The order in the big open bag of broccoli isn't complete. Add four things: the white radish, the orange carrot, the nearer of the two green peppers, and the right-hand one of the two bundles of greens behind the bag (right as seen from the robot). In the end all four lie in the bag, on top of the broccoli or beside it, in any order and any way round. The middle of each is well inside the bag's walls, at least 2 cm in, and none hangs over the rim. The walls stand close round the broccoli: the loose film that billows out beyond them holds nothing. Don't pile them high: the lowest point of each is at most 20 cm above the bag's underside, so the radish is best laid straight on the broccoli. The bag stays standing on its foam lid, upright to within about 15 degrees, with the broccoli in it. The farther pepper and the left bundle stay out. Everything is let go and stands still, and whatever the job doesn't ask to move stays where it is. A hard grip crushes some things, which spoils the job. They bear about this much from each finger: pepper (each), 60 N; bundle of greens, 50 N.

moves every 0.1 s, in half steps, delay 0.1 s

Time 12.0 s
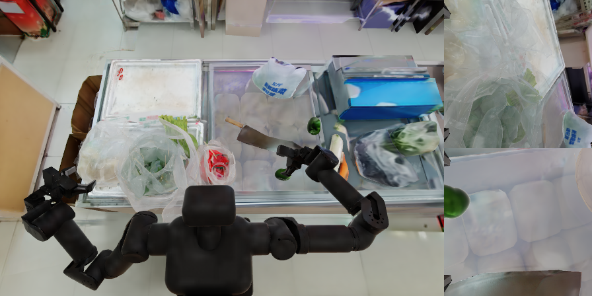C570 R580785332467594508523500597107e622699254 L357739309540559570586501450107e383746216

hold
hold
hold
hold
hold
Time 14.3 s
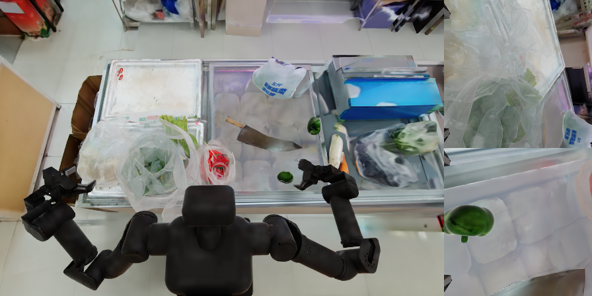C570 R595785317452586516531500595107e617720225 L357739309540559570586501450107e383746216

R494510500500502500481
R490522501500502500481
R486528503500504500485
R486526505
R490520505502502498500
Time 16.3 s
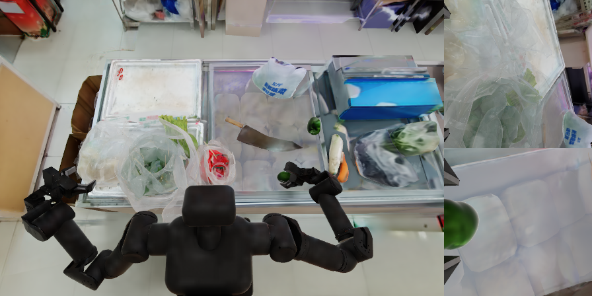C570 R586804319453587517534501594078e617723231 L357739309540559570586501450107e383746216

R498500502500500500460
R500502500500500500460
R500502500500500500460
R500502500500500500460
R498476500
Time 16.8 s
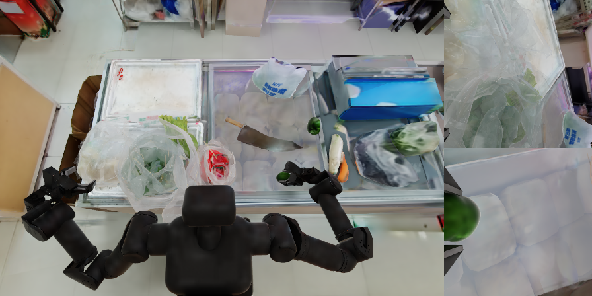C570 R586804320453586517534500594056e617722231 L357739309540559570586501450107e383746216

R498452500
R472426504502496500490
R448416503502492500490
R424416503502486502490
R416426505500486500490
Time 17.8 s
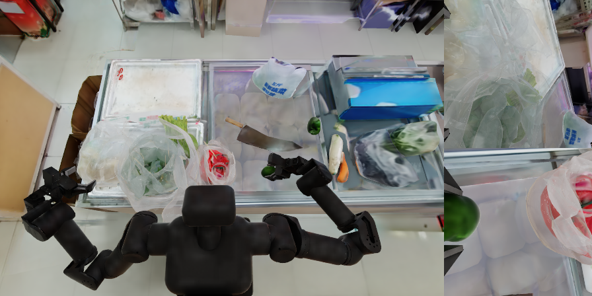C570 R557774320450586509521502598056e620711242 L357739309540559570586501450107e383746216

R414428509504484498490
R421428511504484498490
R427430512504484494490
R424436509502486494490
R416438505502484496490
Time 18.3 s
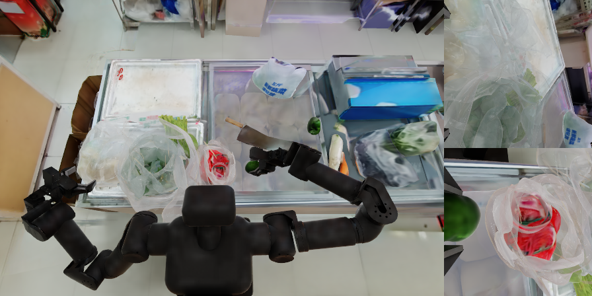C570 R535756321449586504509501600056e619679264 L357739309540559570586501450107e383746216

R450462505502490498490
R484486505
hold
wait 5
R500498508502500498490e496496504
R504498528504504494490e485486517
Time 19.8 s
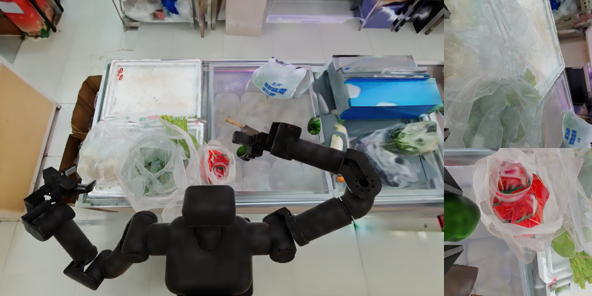C570 R525748340465593513514492599056e600660285 L357739309540559570586501450107e383746216

R369490560509500487490e376490600
R336496532506496492490e366510596
R313502495498494498490e359526589
R301506460492492504490e360540573
R310508433486490507490e369548556
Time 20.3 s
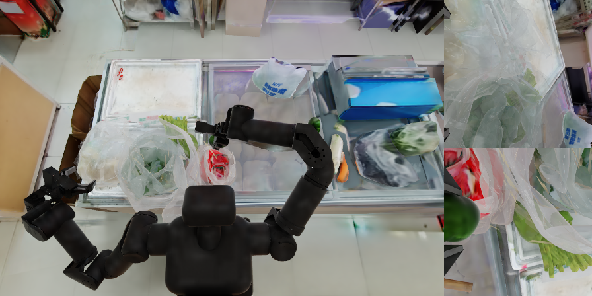C570 R488746349473595517514486598056e569660307 L357739309540559570586501450107e383746216

R327506414485488509490e382550541
R356502412485490509490e403546526
R395500424484492507490e429538514
R439498454490496505490e456524507
R475498481e484510503
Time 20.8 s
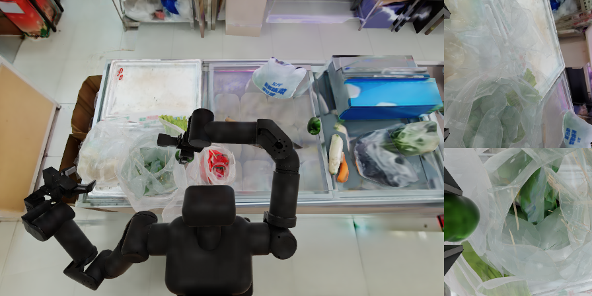C570 R454747330466594503507499600056e544670315 L357739309540559570586501450107e383746216

R496500496
hold
hold
hold
R500512500
R502524500
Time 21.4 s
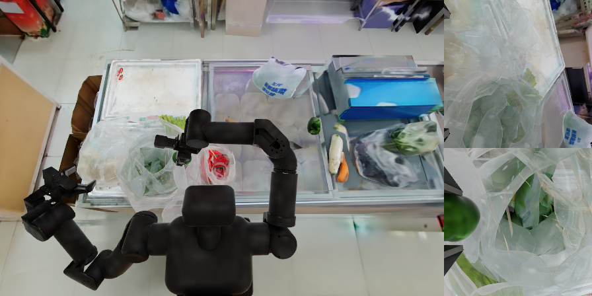C570 R452747329466594503507500600056e543671316 L357739309540559570586501450107e383746216

R504532500
R504532500
R502530500
R502530500
R502532500
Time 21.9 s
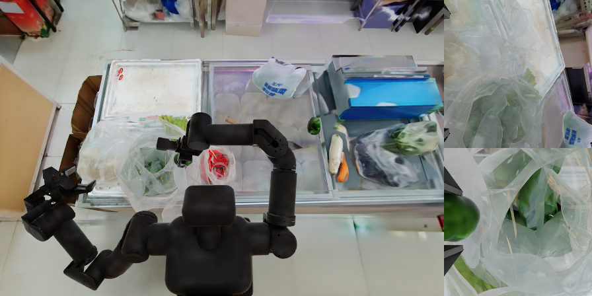C570 R452753329466594503507500600056e543675317 L357739309540559570586501450107e383746216

R502532500e502532508
R500532500e500534508
R498532498
R500530500
R500530500
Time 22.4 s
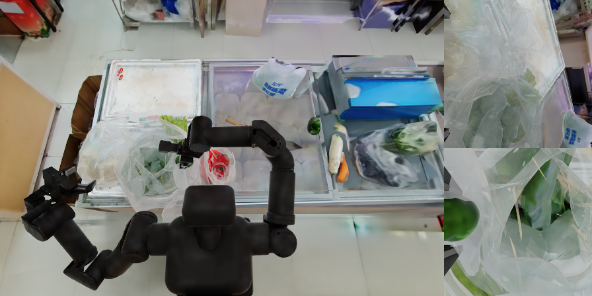C570 R452761329466594503507500600056e543682318 L357739309540559570586501450107e383746216

R500532498
R500532498
R500532498
R502534498e500534504
R504534498e500536504
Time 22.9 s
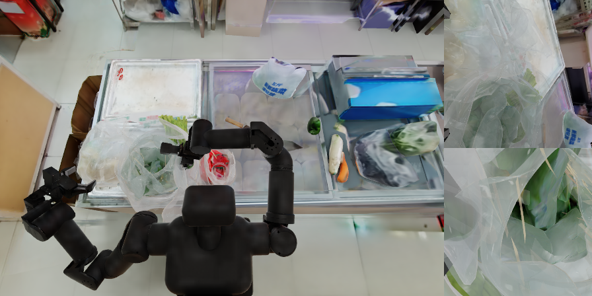C570 R452767329465594503507500600056e543685319 L357739309540559570586501450107e383746216

R502534496
R502532500
R502534502
R502528500
R504522500
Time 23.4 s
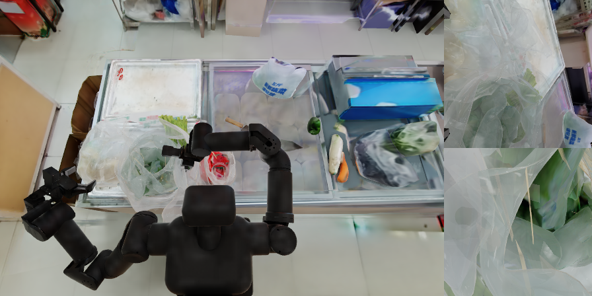C570 R452775329465594503507500600056e543692319 L357739309540559570586501450107e383746216

R502512500500500498516
R502506500500500498516e500514500
R502502500500500500515e502512500
R498502498500500502505
hold
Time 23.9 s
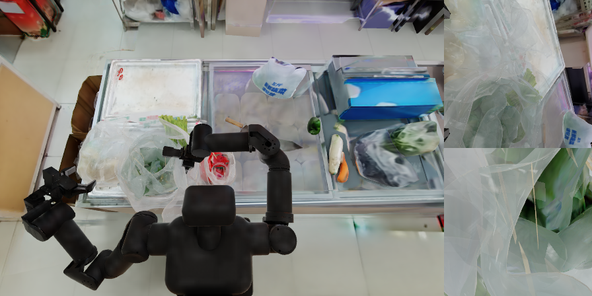C570 R452777329466594503507500600070e543695319 L357739309540559570586501450107e383746216

hold
hold
hold
R506476500
R510450501
R523416509500504502500
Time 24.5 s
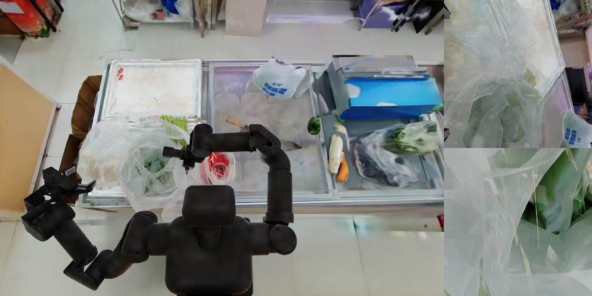C570 R453775328466594502507500600071e545693319 L357739309540559570586501450107e383746216

R535396510502508502500
R555398519506516506500
R569410522507522510500
R586424527507528512500
R588426527507530512500
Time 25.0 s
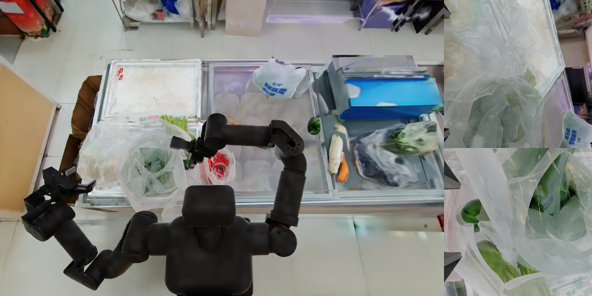C570 R466753331463592509520499598071e560683317 L357739309540559570586501450107e383746216

R590428527507530512500
R590428527507530512500
R592428525507530512500
R590428527507530512500
R590428527507530512500
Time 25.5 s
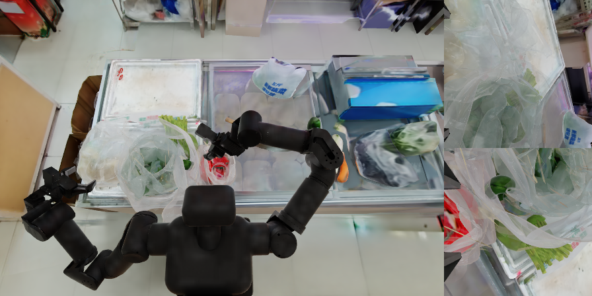C570 R486738337459588523543497590071e584678308 L357739309540559570586501450107e383746216

R590428527509530513500
R590428525509532513500
R592428525507532512500
R592428525507530512500
R592428527507530512500
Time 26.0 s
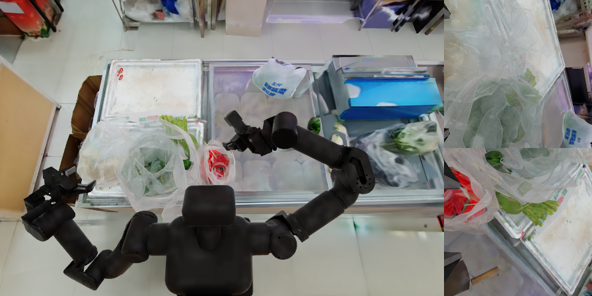C570 R511719343458582540568499573071e604676291 L357739309540559570586501450107e383746216

R555454517504518508500
R518480507504506502500
hold
hold
hold
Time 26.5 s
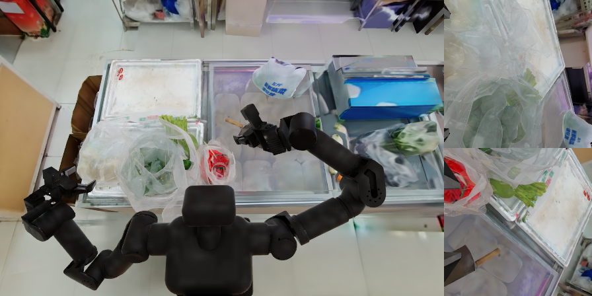C570 R521712346460579547576500565071e609676283 L357739309540559570586501450107e383746216

hold
R506500508500504502500e502500496
R528502528502512504500e507502490
R560504559504522506500e515506479
R595504584504532508500e520508469
R632508602507542510500e526512458
R671514610511548511500e531520448
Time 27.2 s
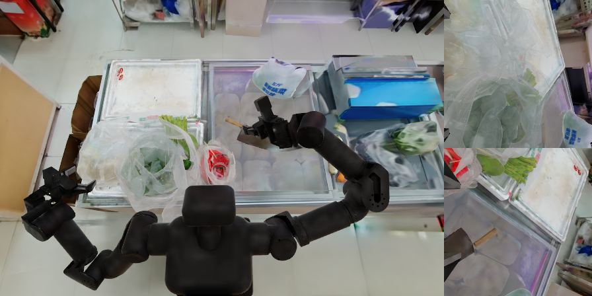C570 R535713359467575557586500551071e613678278 L357739309540559570586501450107e383746216

R709524604513552511500e532528440
R742538588513556509500e532536436
R764556562512556507500e530544434
R776578531512554505500e526554432
R776602497508550504500e520562435
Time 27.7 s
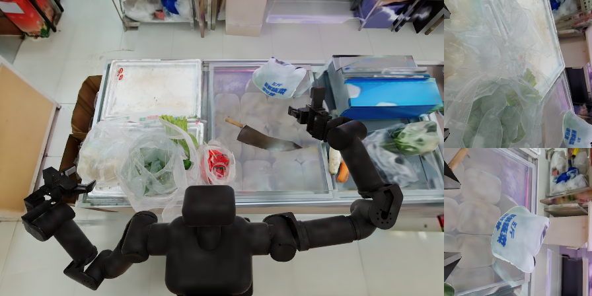C570 R593722382493565575600502507071e620686263 L357739309540559570586501450107e383746216

R760626464504544500500e514566439
R735650438498538498500e509570443
R697668416494532498500e501576452
R663672410494524496500e495586458
R619674409492516498500e490584465
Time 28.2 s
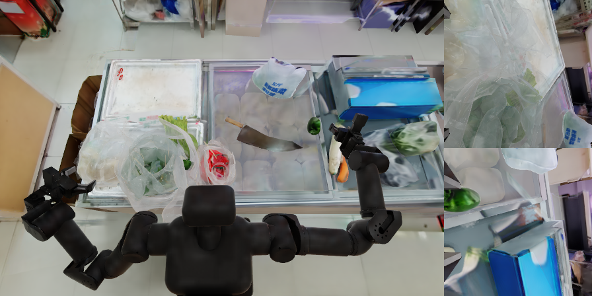C570 R652755370521564574596498474071e623702249 L357739309540559570586501450107e383746216

R573656419490508499500e486570475
R544640427488504499500e487558483
R520620439490500501500e487548487
R507588457492498500500e489536491
R502554474e492522496
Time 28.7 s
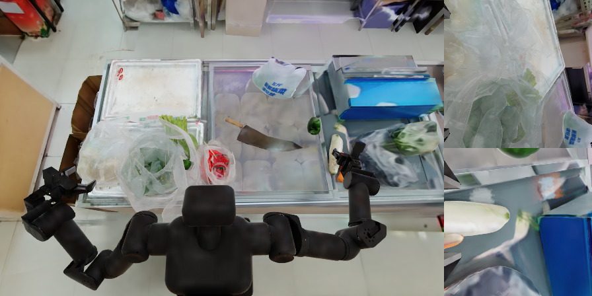C570 R667791351527570567595493469071e620718244 L357739309540559570586501450107e383746216

R500518492e498510498
hold
hold
hold
hold
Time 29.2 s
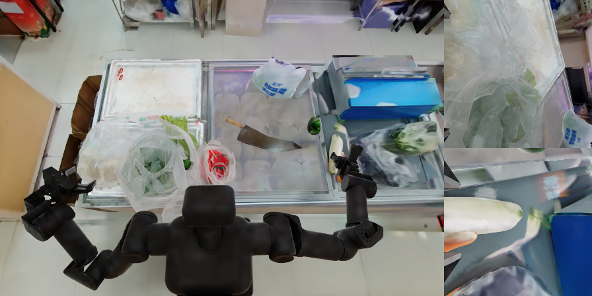C570 R667795349527570566595493469071e619720243 L357739309540559570586501450107e383746216

hold
hold
R503502488500498502488
R507502478500496502488
R510504469500494500492
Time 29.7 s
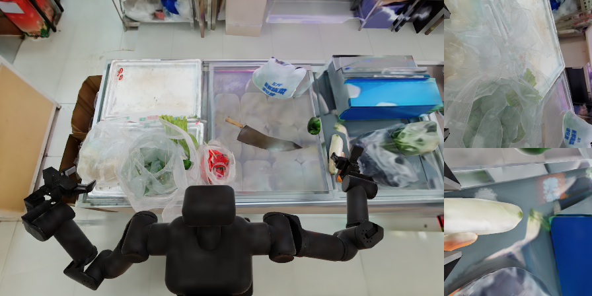C570 R667795348525570567595494471065e619720242 L357739309540559570586501450107e383746216

R508504467500494502500
R506504468500496502500
R508502469502496500500
R506502472502494500500
R505504480
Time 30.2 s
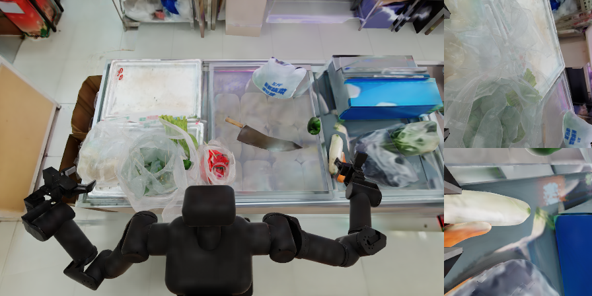C570 R670795341521570569597495475060e619719237 L357739309540559570586501450107e383746216

R505502480500498502500
R507500476500496502500
R508502469500496502500
R510502469502496500500
R510504469502496500500
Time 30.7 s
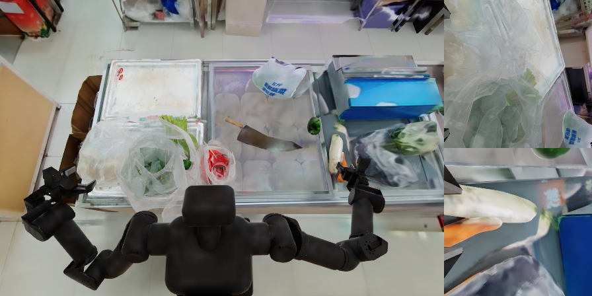C570 R671795336518570570598497478060e619719233 L357739309540559570586501450107e383746216

R508504469500496502500
R508502471500496502500
R509500477
R507502480500498500500
R505502482500496500500
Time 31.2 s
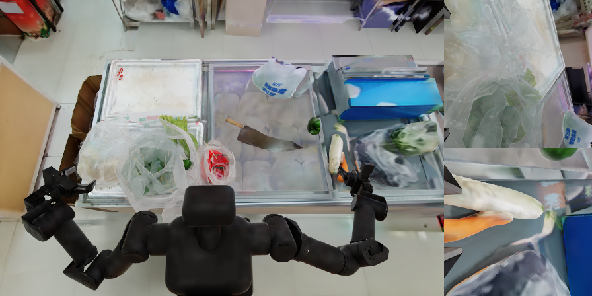C570 R673795329514569571598498482060e618719229 L357739309540559570586501450107e383746216

R507502482
R507502482500498500500
R505500484502496502500
R505500486
R505502486
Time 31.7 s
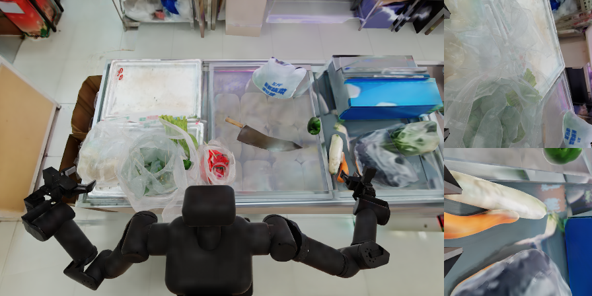C570 R674796325511569572599499485060e618719227 L357739309540559570586501450107e383746216

R503500488
R503500490500498500500
R502500492
R504500492
R504500492500498500500
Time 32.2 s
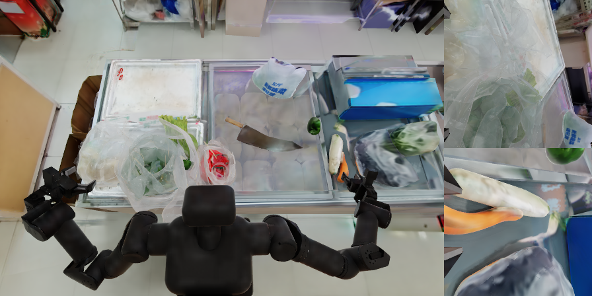C570 R675796322511569572599499486060e617719226 L357739309540559570586501450107e383746216

R504500492
R503502490
R501500490500498500500
R501500490
R504500492502498500500
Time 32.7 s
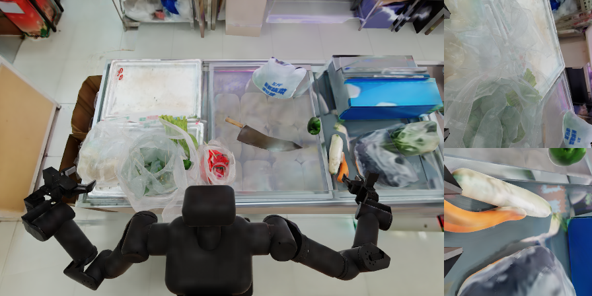C570 R675796320509569572599499488060e617719225 L357739309540559570586501450107e383746216

R503502490
R504504492
R500500496
R498500500
hold
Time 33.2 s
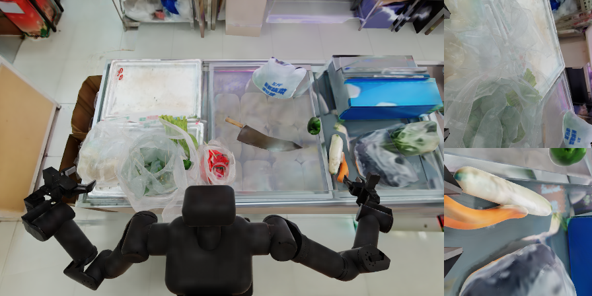C570 R676796319509568573599499488060e617719225 L357739309540559570586501450107e383746216

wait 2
R498510508
R501518518
R503520524
R504516526
R503510516
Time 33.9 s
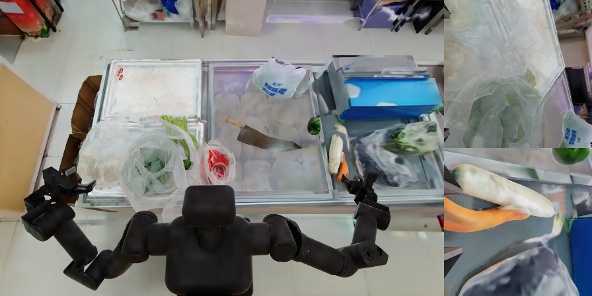C570 R676800321509568573599500489060e617721228 L357739309540559570586501450107e383746216

R505510518
R505516520
R503518524
R504518526
R503510518
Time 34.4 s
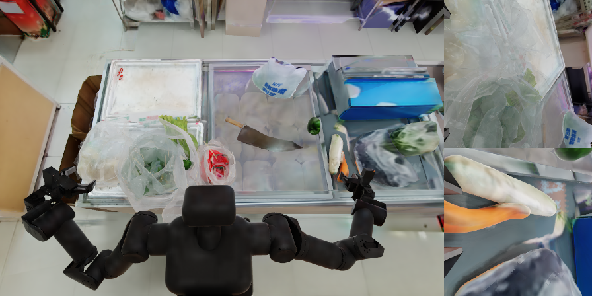C570 R676804326509568572599499488060e617724234 L357739309540559570586501450107e383746216

R503508520
R503514522
R502518526
R502518526
R501510518
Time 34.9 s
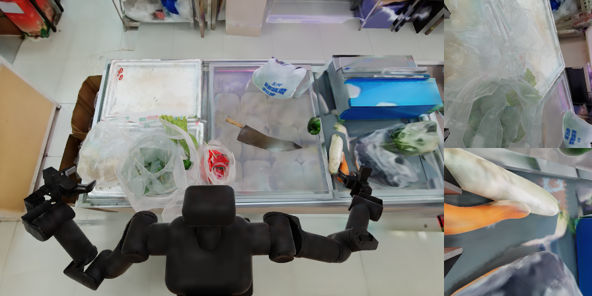C570 R677808330509568572599499488060e616728240 L357739309540559570586501450107e383746216

R501506514
R503506512
R502504508500500502460
R502502504500500502460
R502502500500500500460
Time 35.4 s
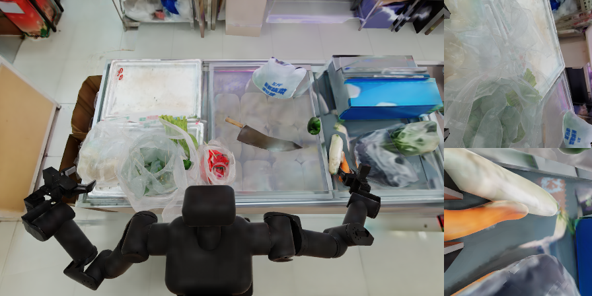C570 R677810333508568573599500489047e615730245 L357739309540559570586501450107e383746216

R500502498500500500460
R500502498500502500460
R500502498500502500460
R498478492
R497452486
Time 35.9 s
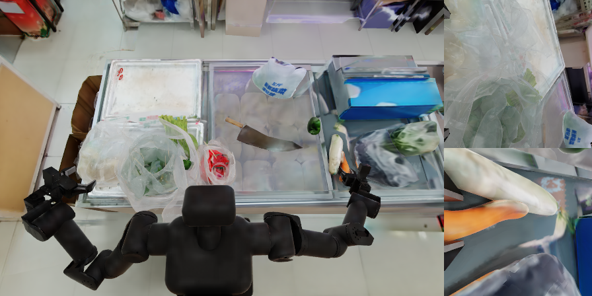C570 R677809333508568573599501488046e615729244 L357739309540559570586501450107e383746216

R501414478
R498392474500498496460
R480388475498492496460
R465392478498488498460
R443400491500484498490
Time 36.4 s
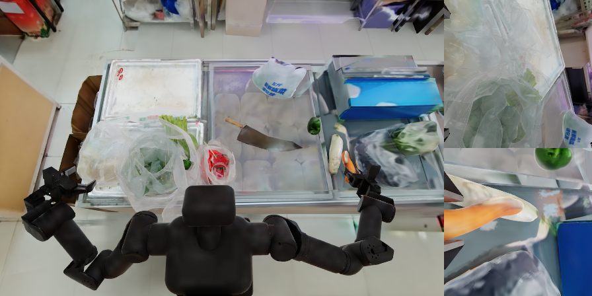C570 R675791328507568573599501489044e619716230 L357739309540559570586501450107e383746216

R426408502502478498490
R411418511504474500490
R407424516502474500490
R403430516502472498490
R403428518502472498490
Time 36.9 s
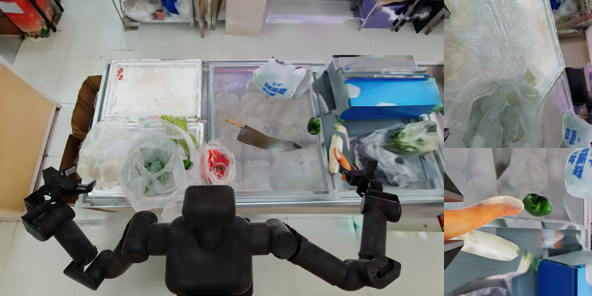C570 R654769328492569572600501510044e617709217 L357739309540559570586501450107e383746216

R403428514502472500490
R403428516502472500490
R403430516502472498490
R401428516502472498490
R401428516504472500490
